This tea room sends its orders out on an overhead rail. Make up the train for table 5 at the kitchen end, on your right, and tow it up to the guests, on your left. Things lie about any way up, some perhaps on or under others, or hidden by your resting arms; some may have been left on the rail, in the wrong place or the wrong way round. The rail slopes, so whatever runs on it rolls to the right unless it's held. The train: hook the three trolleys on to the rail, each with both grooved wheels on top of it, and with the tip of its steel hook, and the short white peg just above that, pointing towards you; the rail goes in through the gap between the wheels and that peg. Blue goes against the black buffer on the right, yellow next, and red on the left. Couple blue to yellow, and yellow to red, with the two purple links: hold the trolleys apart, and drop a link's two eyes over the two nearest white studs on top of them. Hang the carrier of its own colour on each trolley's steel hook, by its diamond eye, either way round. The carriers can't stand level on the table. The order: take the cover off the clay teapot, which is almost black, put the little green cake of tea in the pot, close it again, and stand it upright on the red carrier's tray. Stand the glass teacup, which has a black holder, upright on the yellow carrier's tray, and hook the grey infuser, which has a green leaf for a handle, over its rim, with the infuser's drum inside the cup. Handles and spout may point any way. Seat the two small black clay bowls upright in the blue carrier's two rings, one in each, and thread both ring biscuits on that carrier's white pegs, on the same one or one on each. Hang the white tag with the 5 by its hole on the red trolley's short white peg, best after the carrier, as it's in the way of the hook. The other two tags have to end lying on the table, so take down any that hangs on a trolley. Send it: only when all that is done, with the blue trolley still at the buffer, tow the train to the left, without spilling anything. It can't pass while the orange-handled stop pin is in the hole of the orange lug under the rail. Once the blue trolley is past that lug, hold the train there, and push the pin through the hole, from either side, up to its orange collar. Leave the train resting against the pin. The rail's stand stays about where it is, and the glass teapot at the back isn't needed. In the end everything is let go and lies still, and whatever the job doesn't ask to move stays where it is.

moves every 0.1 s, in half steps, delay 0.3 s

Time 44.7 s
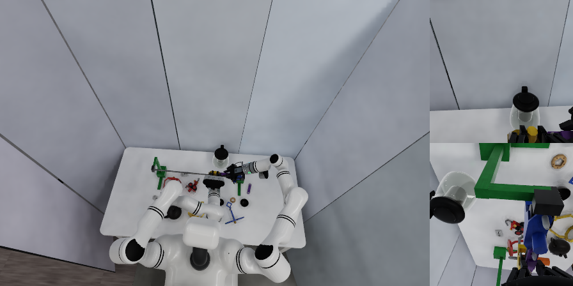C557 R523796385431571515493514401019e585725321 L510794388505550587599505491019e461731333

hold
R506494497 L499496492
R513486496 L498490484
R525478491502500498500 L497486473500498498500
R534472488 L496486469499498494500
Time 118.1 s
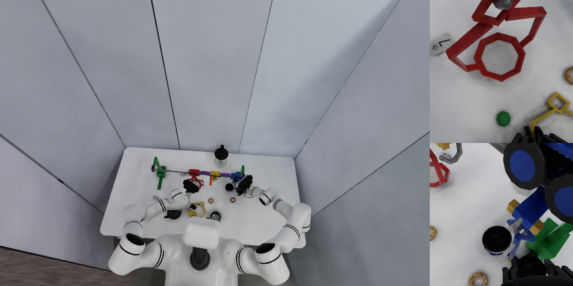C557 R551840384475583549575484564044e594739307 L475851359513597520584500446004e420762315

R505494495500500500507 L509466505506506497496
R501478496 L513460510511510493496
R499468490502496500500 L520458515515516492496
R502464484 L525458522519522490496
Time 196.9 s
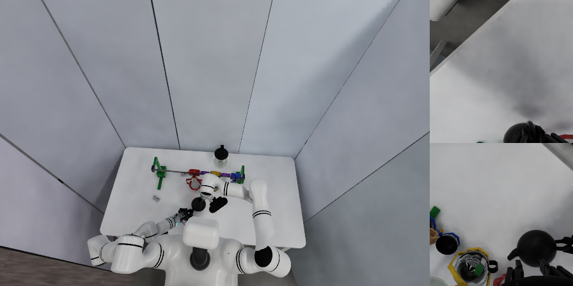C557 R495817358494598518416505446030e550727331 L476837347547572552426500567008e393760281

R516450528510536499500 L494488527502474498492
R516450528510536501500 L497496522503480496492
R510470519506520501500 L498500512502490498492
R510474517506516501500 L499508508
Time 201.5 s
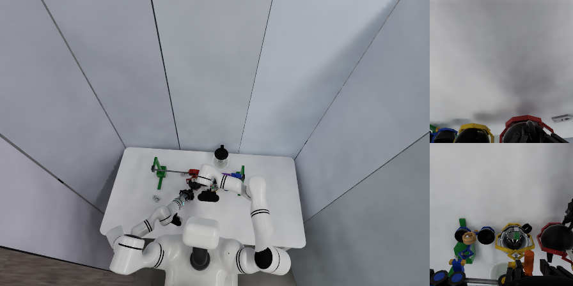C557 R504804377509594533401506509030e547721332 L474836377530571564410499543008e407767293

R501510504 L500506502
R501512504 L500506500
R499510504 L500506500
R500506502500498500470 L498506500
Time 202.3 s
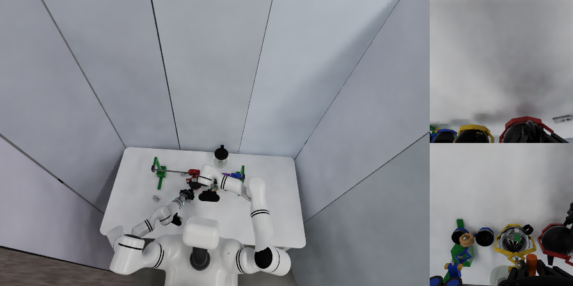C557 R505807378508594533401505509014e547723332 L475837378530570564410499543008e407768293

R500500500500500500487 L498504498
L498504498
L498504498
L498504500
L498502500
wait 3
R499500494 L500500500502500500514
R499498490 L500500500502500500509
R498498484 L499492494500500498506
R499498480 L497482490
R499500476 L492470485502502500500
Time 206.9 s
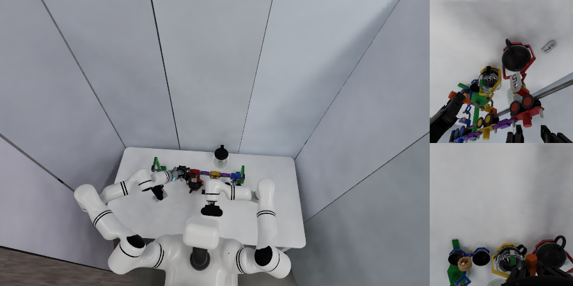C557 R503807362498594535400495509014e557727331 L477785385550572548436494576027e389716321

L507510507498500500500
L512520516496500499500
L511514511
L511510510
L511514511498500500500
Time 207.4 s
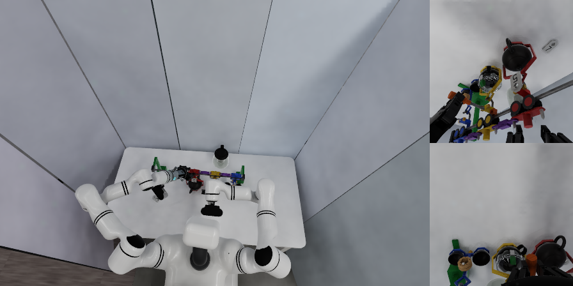C557 R503807362498594535400495509014e557727331 L478787386550572547436494577027e390717322

L511514511
L509512509
L507510507
L503506504
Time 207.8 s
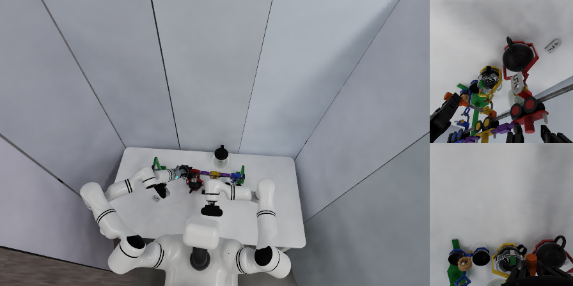C557 R503807362498594535400495509014e557727331 L480790388550573546436496577027e392719324

L505504505
L505506507
L507508507
L505508507
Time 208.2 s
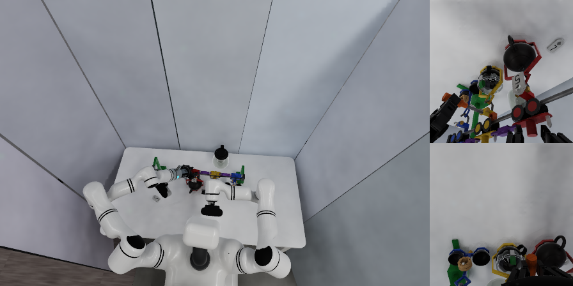C557 R503807362498594535400495509014e557727331 L481791389551573546436496577027e394721325

L501504504500500500473
L500500502500500500473
L500498502500498500484
L500500502500500500485
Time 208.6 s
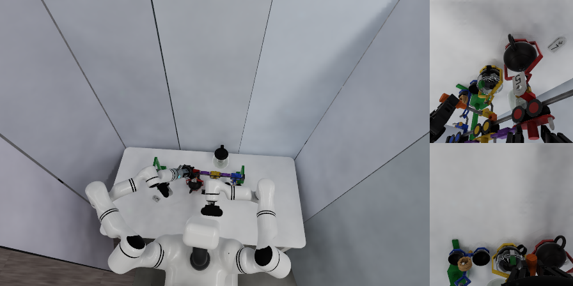C557 R503807362498594535400495509014e557727331 L482793390551573546436496577016e395722326

L500500500500500502485
L500498502498498500485
hold
hold
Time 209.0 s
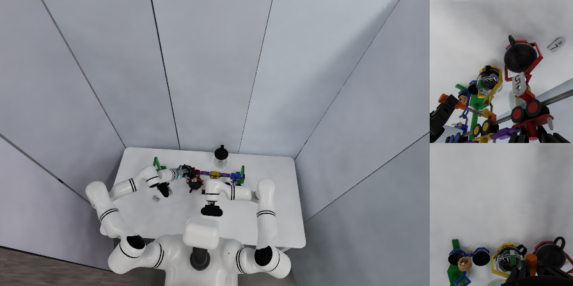C557 R503807362498594535400495509014e557727331 L482793390550573546436496576015e395722326

hold
hold
hold
L496500499
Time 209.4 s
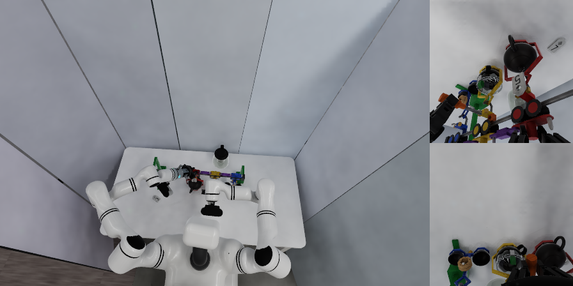C557 R503807362498594535400495509014e557727331 L482793390550573546435496576015e395721326

L492500501
L484498502
L478498501
L465498503
L459498505
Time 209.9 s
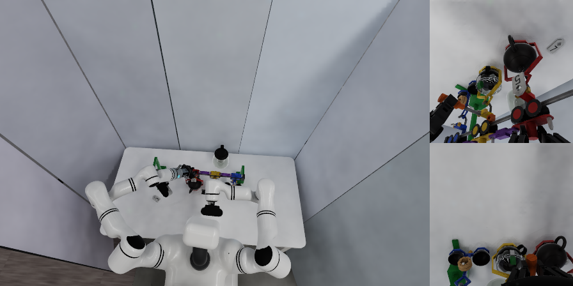C557 R503807362498594535400495509014e557727331 L481793390550573546436497576015e394721325

L445498507
L434498507
L426498508
L422498508
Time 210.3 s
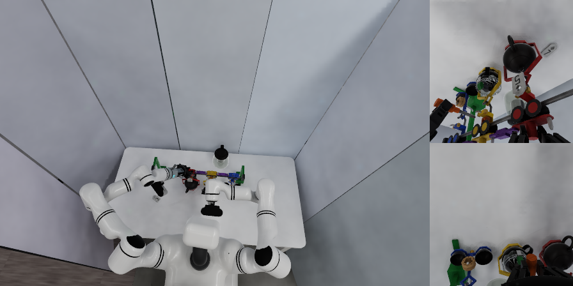C557 R503807362498594535400495509014e557727331 L475792390551573545436496577015e390719323

L449498505
L449498505
L439496506
L449500507
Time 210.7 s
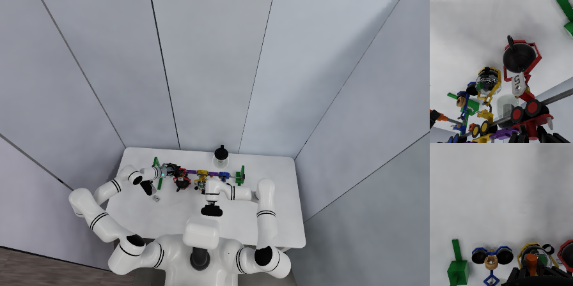C557 R503807362498594535400495509014e557727331 L462792391550573546436496577015e384716316

L457500504
L457498502
L455498504
L465498503
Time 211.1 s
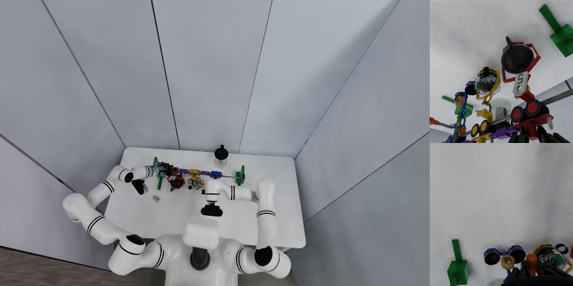C557 R503807362498594535400495509014e557727331 L452791392551573545436496577015e381717311

L471498502
L473498503
L482500502
L486500502
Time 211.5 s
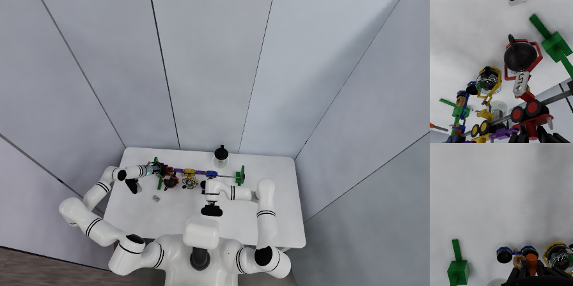C557 R503807362498594535400495509014e557727331 L445791393550573546436496577015e380717309

L488498500
L486498502
L488498502
L488500502
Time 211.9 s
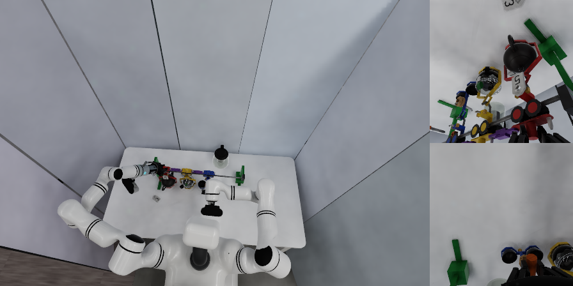C557 R503807362498594535400495509014e557727331 L441791393550573546436496576015e379718307

L490498501
L494500501
L498498500
hold
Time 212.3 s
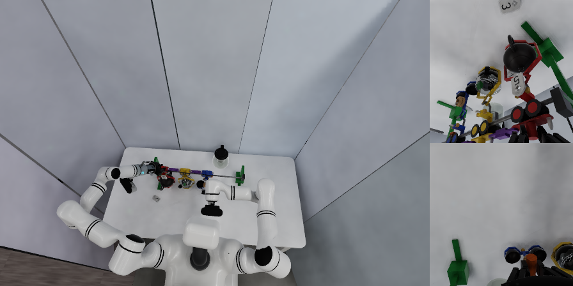C557 R503807362498594535400495509014e557727331 L438790393550573546436497576015e379718307

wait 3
R499498504
R501498510
R500498512498502500490
R501498508
R499500508
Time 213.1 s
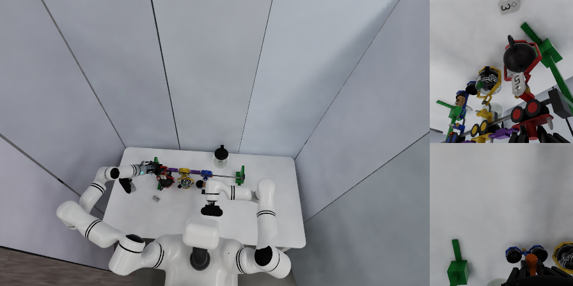C557 R503807363498594535400495508014e557727331 L438790393550573546435497576015e378719306

R501500510
R500498512
R499498510
R501500510
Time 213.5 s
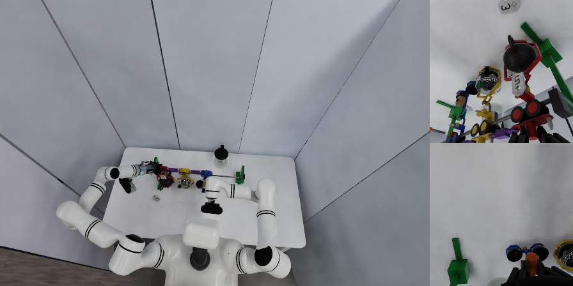C557 R504807365499594534401495509014e557726331 L438790393550573546435497576015e378719306

R500500512
R500500512
R500498512
R500498512
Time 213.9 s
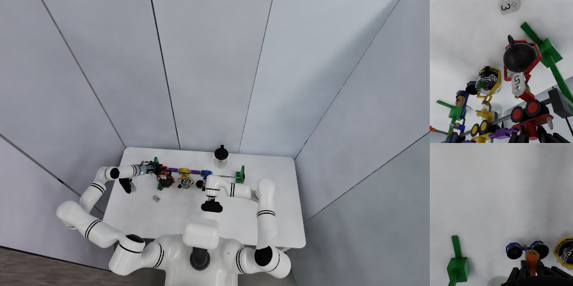C557 R504807367499594534401495509014e557726331 L438790393550573546435497576015e378719306

R501498510
R501500510
R502500512
R501498510
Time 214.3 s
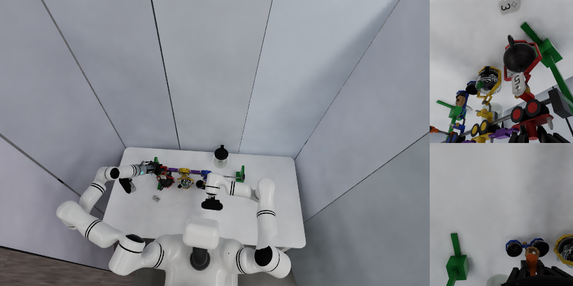C557 R504807369499594534401495509014e557726331 L438790393550573546435497576015e378719306

R501498510
R503500510
R503500510
R501500510
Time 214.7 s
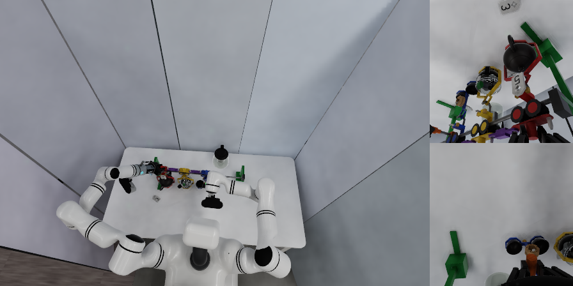C557 R504807371498594534401495509014e557725331 L438790393550573546435497576015e378719306

R503500510
R503500510
R502500512
R502500512
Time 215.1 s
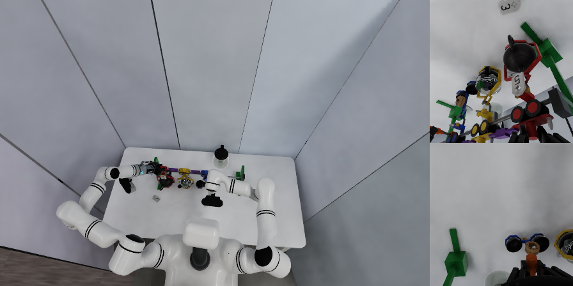C557 R504807373498594534401495509014e556725331 L438790393550573546435497576015e378719306

R502500512
R501500508
R501500508
R503500510
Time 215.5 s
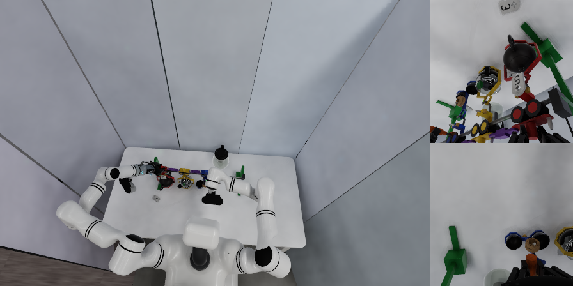C557 R504807375498594534401495509014e556725331 L438790393550573546435497576015e378719306

R503500510
R501500506
R501500508
R503500510
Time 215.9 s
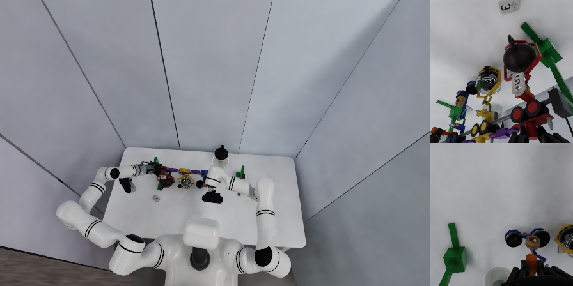C557 R505807377498594534401495509014e555725331 L438790393550573546435497576015e378719306

R501500508
R501498508
R500500500
hold
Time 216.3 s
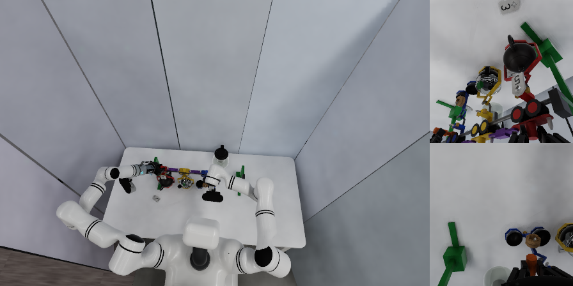C557 R505807378498594533401495509014e555725331 L438790393550573546435497576015e378719306

hold
hold
hold
R502500500498500500514
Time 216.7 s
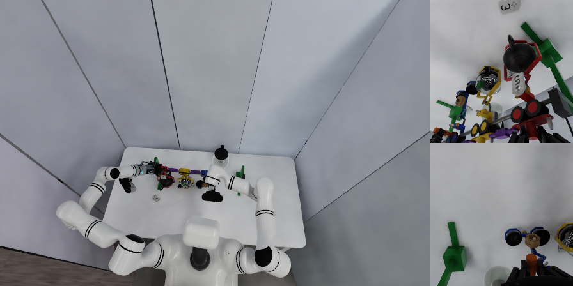C557 R504807378498594534401495509014e555725331 L438790393550573546435497576015e378719306

R502500500498500500509
R500500500500500500506
hold
hold
hold
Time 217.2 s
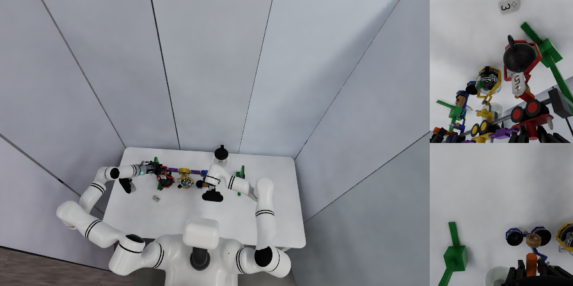C557 R505807378499594533401495510023e555725331 L438790393550573546435497576015e378719306

R501492496
R501484494
R499468492
R500460488
R500454486 L502502500
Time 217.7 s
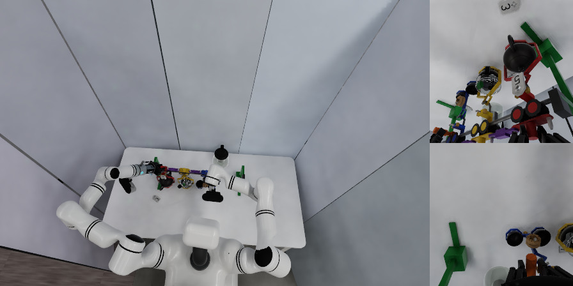C557 R505806377499594533401495509023e555724331 L438790393550573546435497576015e378719306

R502452486 L504502501
R502454488 L508502499
R502460488 L512500500
R499476494 L516502500
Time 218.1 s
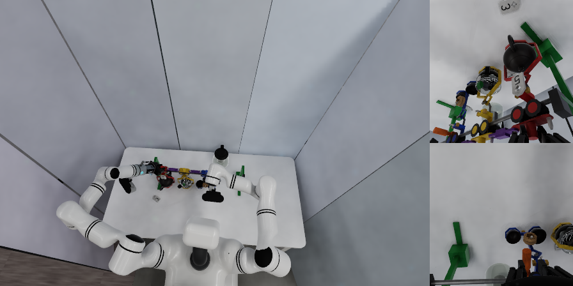C557 R505798374499594533401495509023e556720332 L438790393550573546435497576015e378718306

R498492500 L518502500
L522502499
L522502499
L518502498
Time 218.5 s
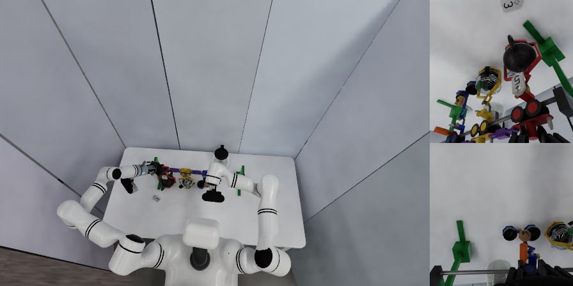C557 R505792372499594533401495509023e557717332 L441791393550573546435497576015e379718307

L514502498
L510500499
L506500499
L504502501500502502514
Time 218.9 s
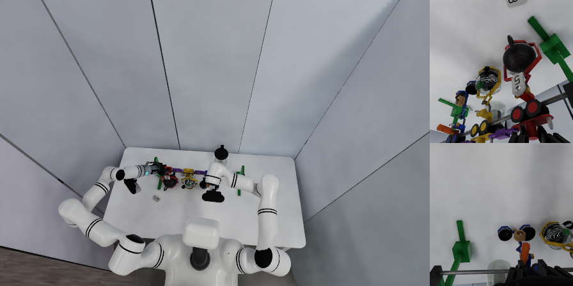C557 R505792372499594533401495509023e557717332 L444791393550573546435497576015e379718308

L502502500500502502509
L500502500500500500507
L498504498
L498504498
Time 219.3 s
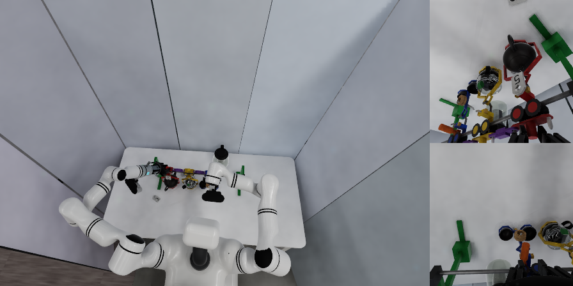C557 R505792373499594533401495509023e557717332 L445790393550573546436496576020e380718309

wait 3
L495494495
L489488490
L484476486
L480468483
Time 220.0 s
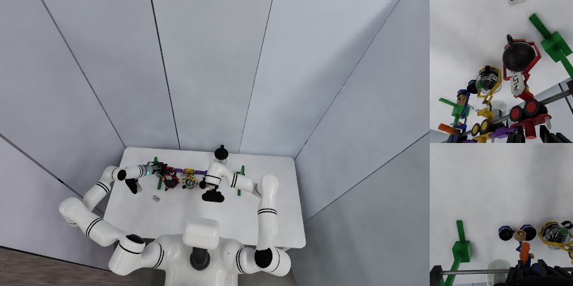C557 R505792373499594533401495509023e557717332 L445790393550573546436497576024e379717308

L480466485
L483472488
L487476488
L489482490
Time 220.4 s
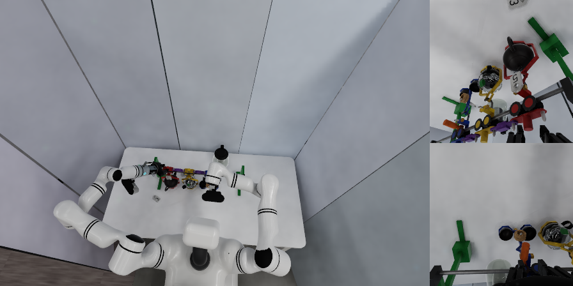C557 R505792373499594533401495509023e557717332 L442785390550573546436497576024e377714305

L493484493e495500489
L495486495
L497490496
L497492496
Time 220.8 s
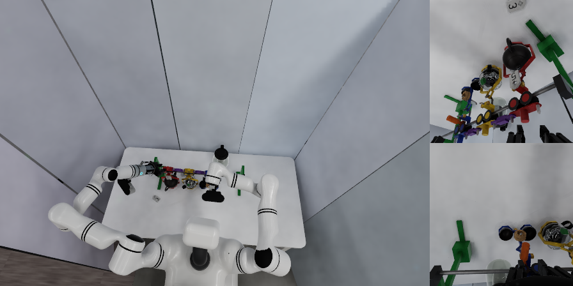C557 R505792373499594533401495509023e557717332 L440781388550573546435497576024e376711303

L497488496
L497488496
L496492497
L498496498
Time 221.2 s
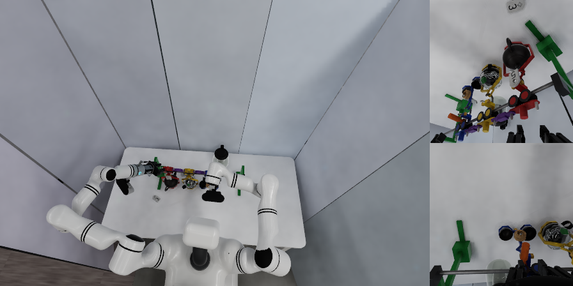C557 R505792373499594533401495509023e557717332 L439779387550573546435497576024e376711301

hold
hold
hold
hold
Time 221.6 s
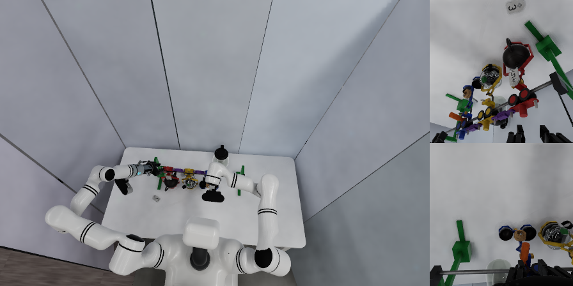C557 R505792373499594533401495509023e557717332 L439778387550573546436497576024e376710301

hold
hold
hold
hold
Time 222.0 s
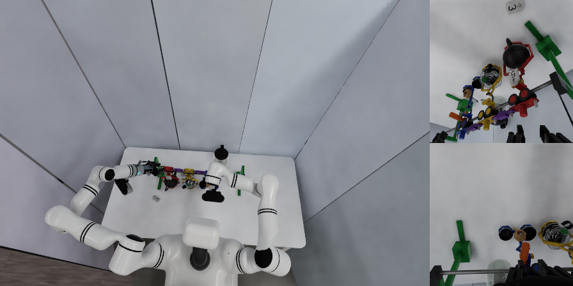C557 R505792373499594533401495509023e557717332 L439777387550573546436497576024e376710301

hold
hold
hold
hold
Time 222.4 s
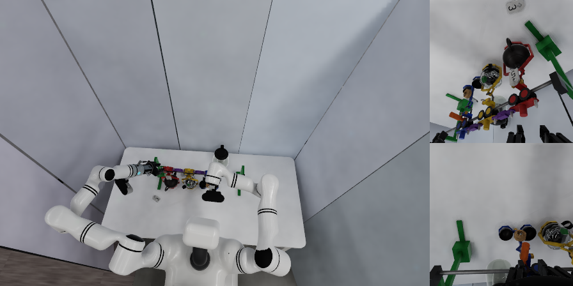C557 R505792373499594533401495509023e557717332 L439777387550573546436497576024e376710301

hold
hold
hold
hold
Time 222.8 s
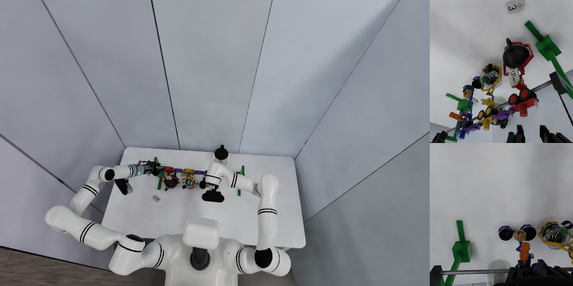C557 R505792373499594533401495509023e557717332 L439777387550573546436497576024e376710301

done
